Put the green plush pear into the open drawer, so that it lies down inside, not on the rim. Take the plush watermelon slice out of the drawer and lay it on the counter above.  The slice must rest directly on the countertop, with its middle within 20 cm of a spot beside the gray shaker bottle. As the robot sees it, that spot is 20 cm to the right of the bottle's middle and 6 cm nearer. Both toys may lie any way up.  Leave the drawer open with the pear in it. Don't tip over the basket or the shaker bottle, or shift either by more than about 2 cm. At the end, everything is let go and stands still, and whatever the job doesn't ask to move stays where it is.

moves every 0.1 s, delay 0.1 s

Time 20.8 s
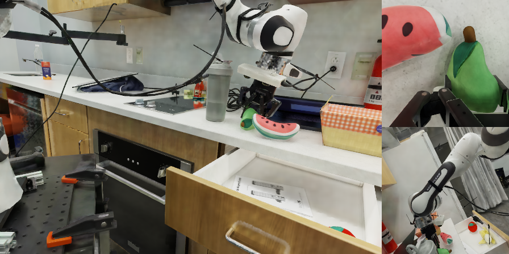C516 R554546439480597516426474563054e475443361

R503476493500500500460
R503454487
R502435482
R500428471
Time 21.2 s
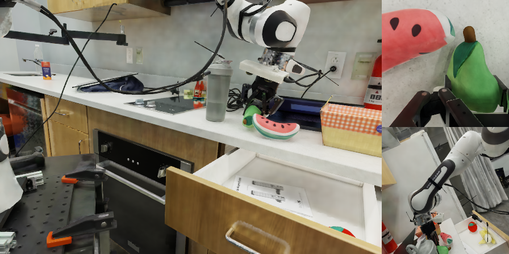C516 R555539437481597516427475563054e473440359

R498430463
R495458461
R492486462502498502490
R489502475502498503490
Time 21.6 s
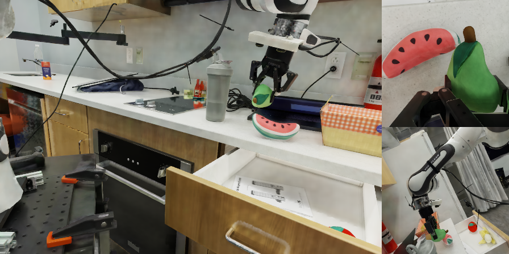C516 R558524425483597514427478565054e469433355

R488506488502497503490
R490501499503497501490
R493496505504498500490
R494493506504498500490
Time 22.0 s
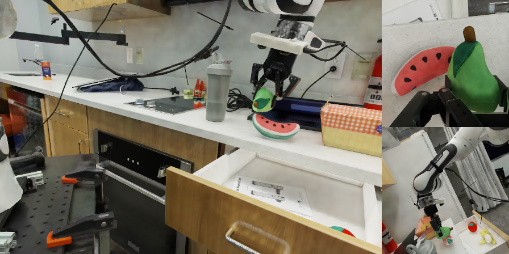C516 R556527421480597513428477565054e469432353

R495492505504498500490
R496493502502498500490
R498495500
R499498498
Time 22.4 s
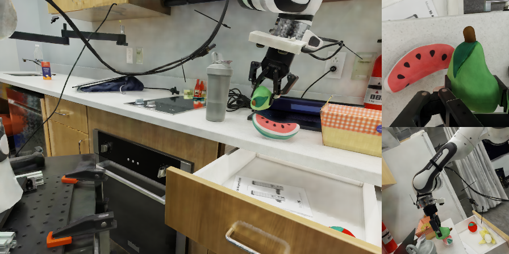C516 R555525423480597516426475563054e468431353

R500501498
R500502499
R501502500
R501501501
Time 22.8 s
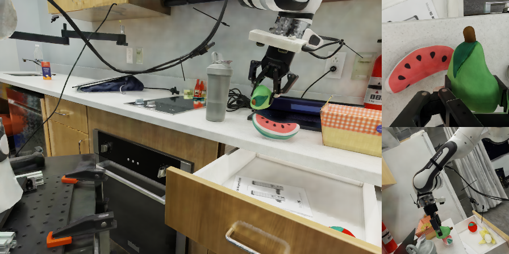C516 R555525422480597516426475563054e467430353

R501501502
R501500502
R501500502
R501500502
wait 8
R503491491
R504482482
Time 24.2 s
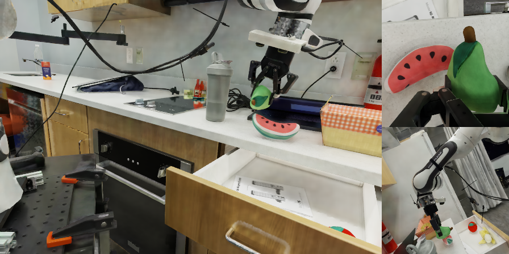C516 R555525422480597516426475563054e467430352

R500489460
R494498440
R486515427
R479528422
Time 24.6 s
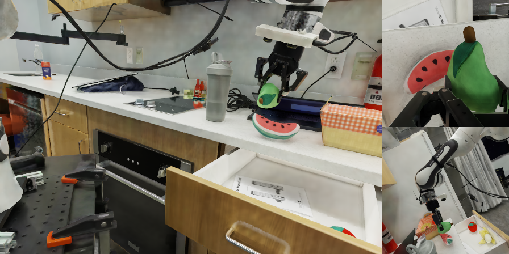C516 R558523409481597516427475563054e466428348

R476541429
R473549436
R472557449
R471562458
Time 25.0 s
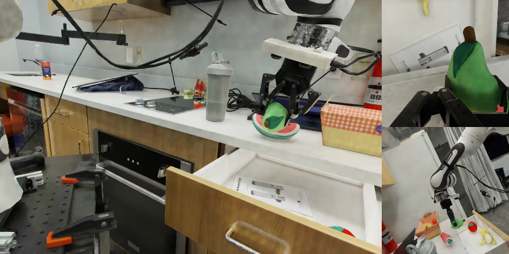C516 R555538388480597516427475564054e464426342

R472568471
R475572482
R478576494
R481578502
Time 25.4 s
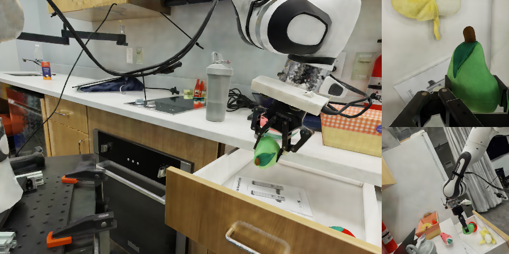C516 R548558380480597516428474565054e467428339

R485572508
R488564512
R492550512
R494538511
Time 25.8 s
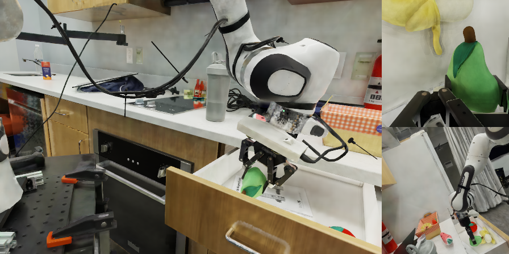C516 R544578383480596517428474564054e473436339

R497526508
R500519506
R501512505
R502508504
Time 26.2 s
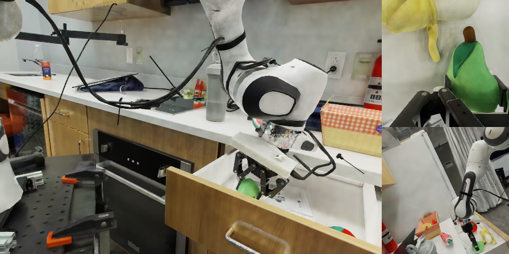C516 R543584384480596517427474563054e475440340

R502506503
R502505502
R501505502
R500505503
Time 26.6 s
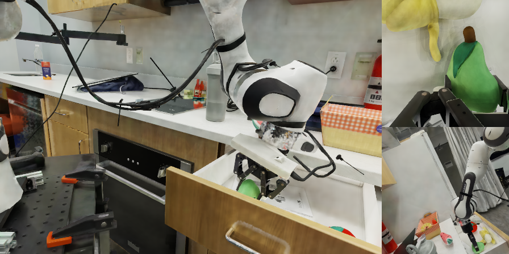C516 R543584384480597517427474563054e476440340

R500504503
R500503504
R501501503
R500500502
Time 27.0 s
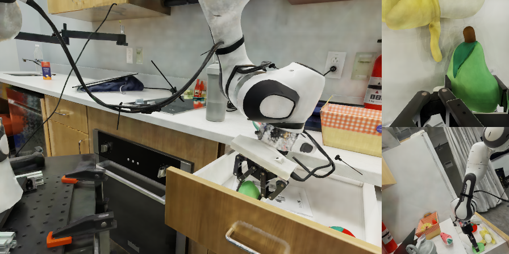C516 R543585384480597515426475563054e476441341

hold
hold
hold
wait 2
R499500500501500500518
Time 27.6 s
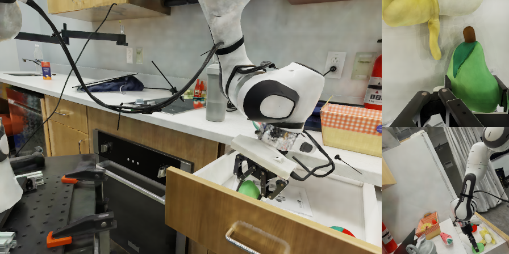C516 R543585385480597515426475563054e476441340

R499499500501500500518
R500499499501500500518
R500499499500500500511
R501486495
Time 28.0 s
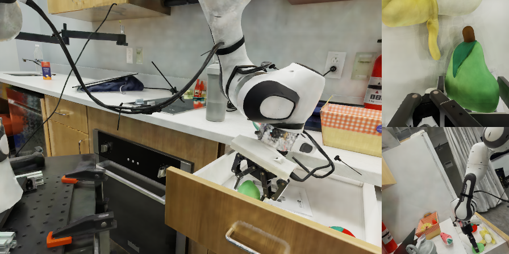C516 R543585385480597516427474563072e476441340

R501474491
R502453484
R500435478
R496419475
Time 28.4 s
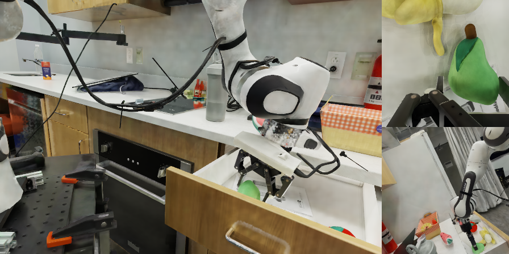C516 R546579383481597517427475564071e474437338

R491411476
R485413480
R481419485
R479432490
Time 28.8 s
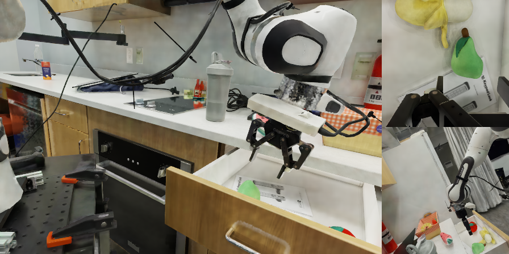C516 R549555376482597515427476564071e465427336

R479443493501498502500
R481463496502498502500
R483479498502498502500
R484490500502498502500
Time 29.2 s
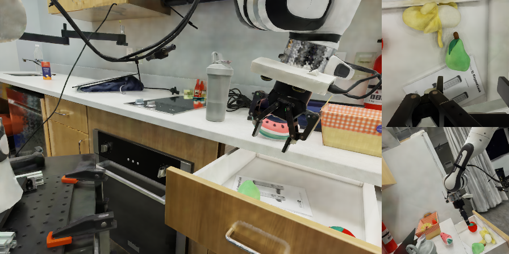C516 R547542374482597514427477564071e458420337

R485494501503498502500
R486494502503498502500
R488493502503499502500
R490492500
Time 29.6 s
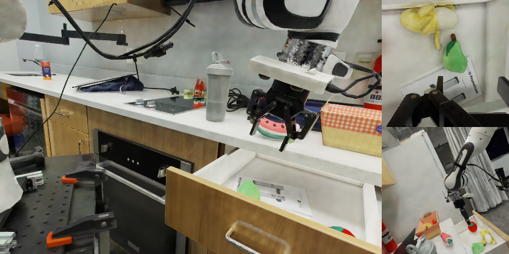C516 R545543375481597516427475564071e457419337

R493493499
R496495499
R498498499
hold
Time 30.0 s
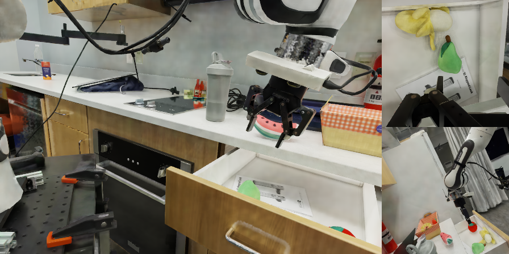C516 R543540375480597516427474563071e455418337

hold
R502502500
R502501500
R502501501
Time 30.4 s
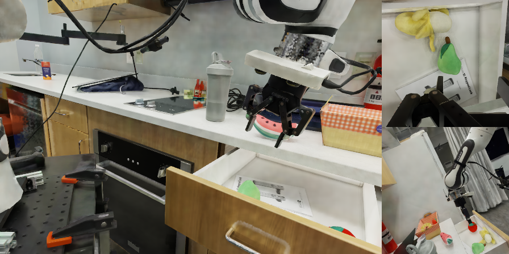C516 R543541374480597516427474563071e455418337

R502501502
R502501502
R502501502
R502501502
R502501502
R502501501
R502501501
R503501500
R503501500
R503501501
R502501501
R502501501
hold
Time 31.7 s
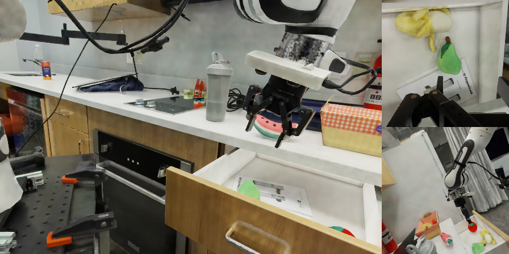C516 R543541374480597516427474563071e455418338

hold
hold
hold
hold
